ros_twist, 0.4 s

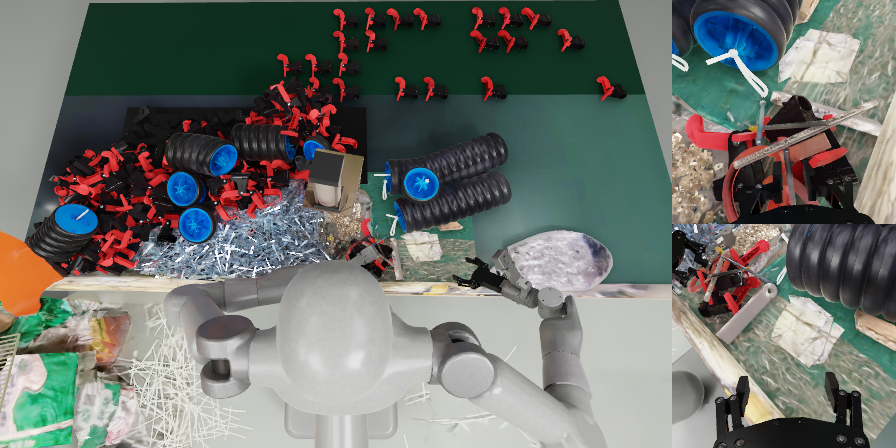R 244 -386 131, 48 68 -56, 75 -65 -15, 71. L 289 -90 78, 45 -61 -65, -84 -54 -7, 20. Camera 31 0 1281, 30 2 -95, 1 -100 -1

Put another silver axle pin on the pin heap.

right_twist: {linear: {x: 0.000, y: 0.000, z: 0.000}, angular: {x: 0.00, y: 0.00, z: 0.00}}
right_gripper: {position: 0.071}
left_twist: {linear: {x: -0.001, y: -0.002, z: 0.001}, angular: {x: 0.00, y: 0.00, z: 0.00}}
left_gripper: {position: 0.000}
